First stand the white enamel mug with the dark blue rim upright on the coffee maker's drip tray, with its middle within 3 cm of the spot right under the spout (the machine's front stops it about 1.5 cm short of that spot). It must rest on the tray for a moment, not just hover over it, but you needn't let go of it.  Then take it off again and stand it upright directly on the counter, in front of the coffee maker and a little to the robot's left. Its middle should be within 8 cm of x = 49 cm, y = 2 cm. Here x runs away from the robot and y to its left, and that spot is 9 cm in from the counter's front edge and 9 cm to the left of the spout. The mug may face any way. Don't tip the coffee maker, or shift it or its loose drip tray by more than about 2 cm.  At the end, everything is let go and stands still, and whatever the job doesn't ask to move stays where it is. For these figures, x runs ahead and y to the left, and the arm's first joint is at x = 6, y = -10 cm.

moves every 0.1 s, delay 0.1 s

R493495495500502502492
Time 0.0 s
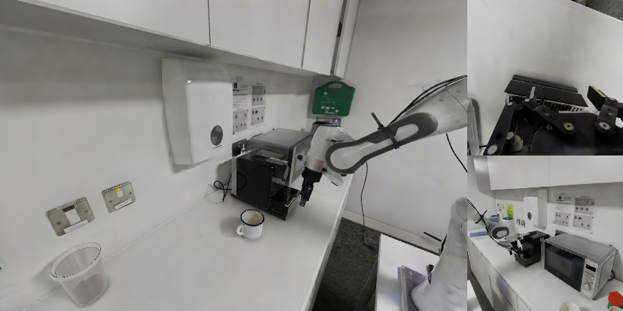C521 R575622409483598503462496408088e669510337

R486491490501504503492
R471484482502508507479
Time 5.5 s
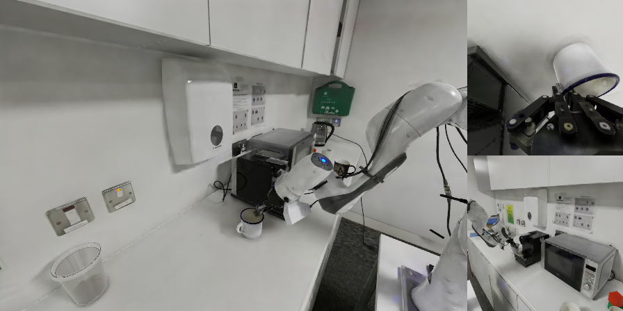C521 R524623394451582531426480436010e647514347

R540459504
R538468502
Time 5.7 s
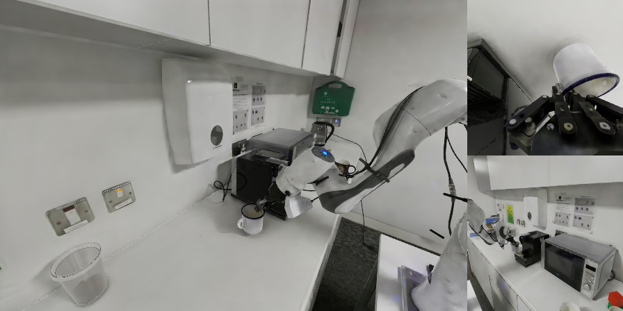C521 R526617395451582531426480436010e650513343

R551466504501500498490
R563464507500500497490
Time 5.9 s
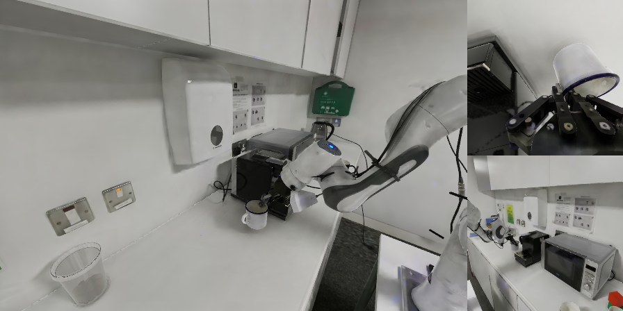C521 R531613395451581531426480436010e655512337

R576463511497500493490
R583462512495500490490
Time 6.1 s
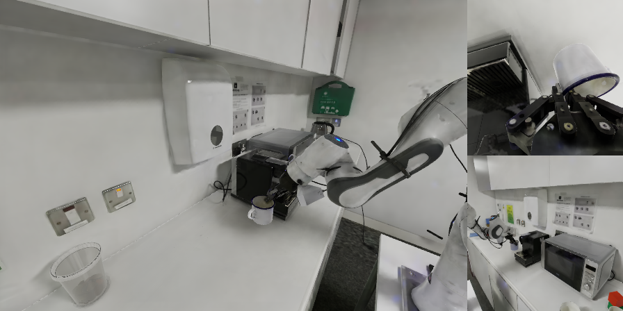C521 R539609398453583530425481436010e662511333

R585467512492500489490
R584472512491499488490
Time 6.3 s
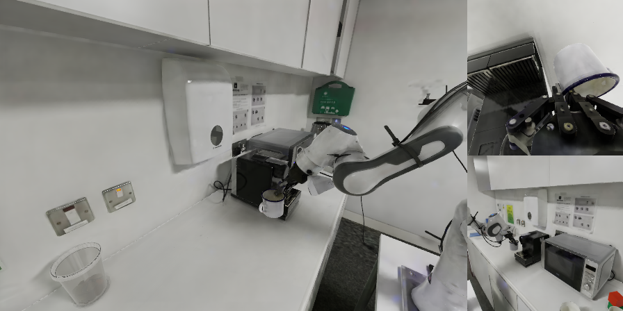C521 R551603402459587528424484437010e671511328

R580486515491499489490
R576497517491499490490
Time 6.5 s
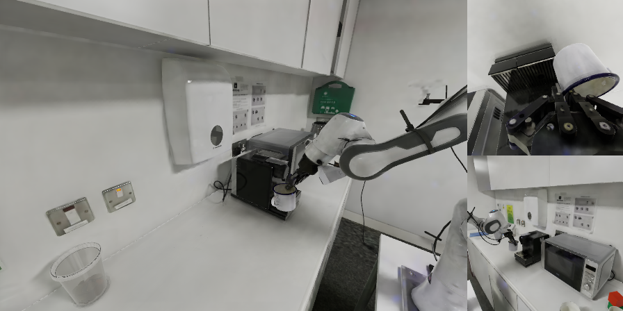C521 R563600406464590524423486438010e678511326

R559508514492499493490
R544514511494499495490
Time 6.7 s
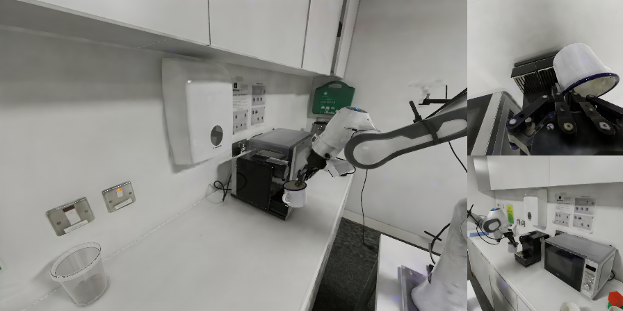C521 R573600409468593520422487439010e682512325

R526512504496499497490
R515507499498499498490
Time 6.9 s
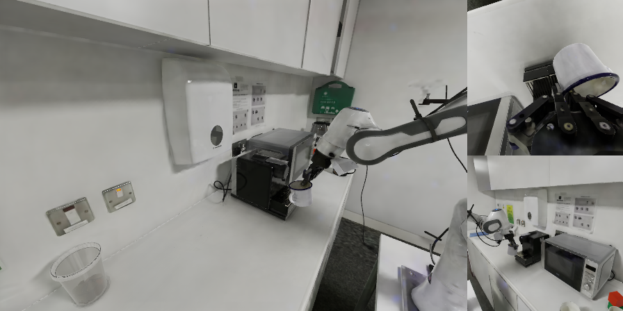C521 R577603411470594519422487439010e683512325

R508502496
R506500496
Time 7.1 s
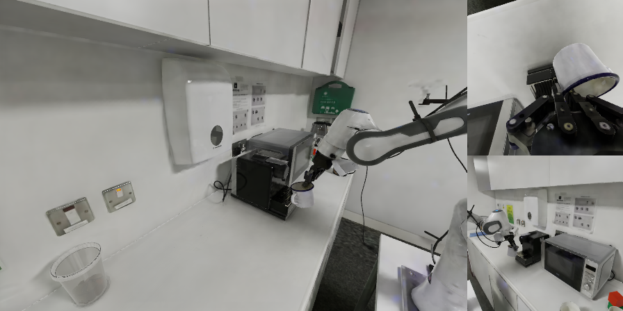C521 R578603411470594518422487439010e683512325

R506499497
R506499497
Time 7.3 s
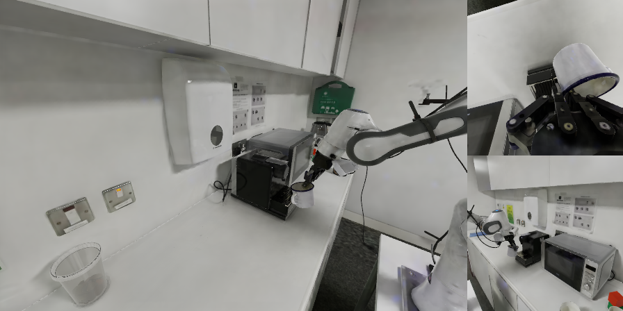C521 R578603411471594518422487438010e683512325

R506499497
R505498498
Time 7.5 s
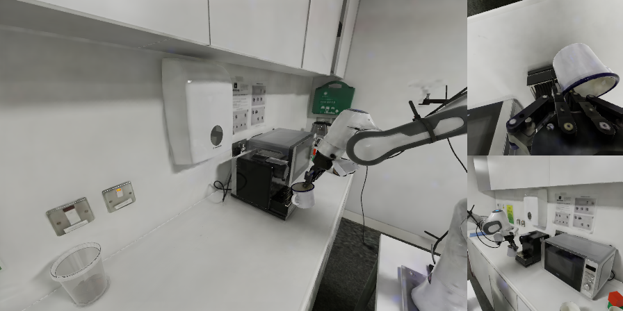C521 R579604411471594517422487438010e683512324

R503498498
R501498498
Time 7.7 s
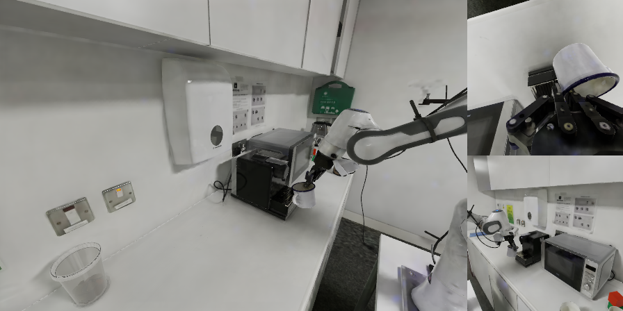C521 R579603411471594517422487438010e683512324

hold
hold
